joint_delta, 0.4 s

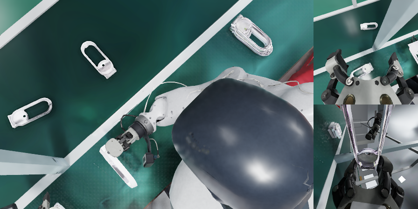R joints -45 -87 -6 -42 -114 54 -43, 302 188 159, 1 96 29, 0 -29 96, 62. L joints 102 -69 -137 -113 33 -48 -66, 355 452 260, 76 -30 -57, -35 -94 2, 121. Camera 153 111 1370, 13 -13 -98, -68 -73 0

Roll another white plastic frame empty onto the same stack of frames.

R445441649570564533303483
